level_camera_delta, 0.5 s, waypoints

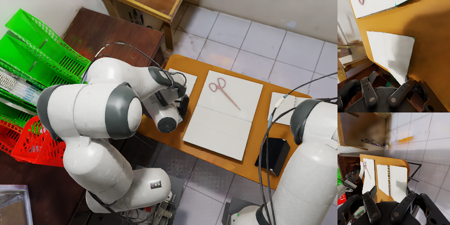R 465 1071 314, -70 70 18, 67 72 -19, 89. L -176 1068 423, -15 76 64, -31 58 -76, 89. Camera 1113, -14 95 29, 99 14 0

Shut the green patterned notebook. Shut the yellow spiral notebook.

R448430509501501497501 L528431552499499500500
